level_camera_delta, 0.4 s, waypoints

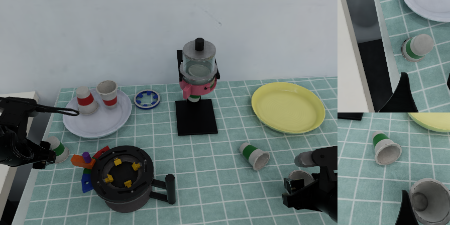R 246 527 289, -12 70 71, 99 0 16, 51. L -309 513 359, 10 89 45, 98 -2 -19, 55. Camera 586, -3 73 68, 100 4 0

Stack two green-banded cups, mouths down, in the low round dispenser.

R500500500500500500492 L497506498500499501501
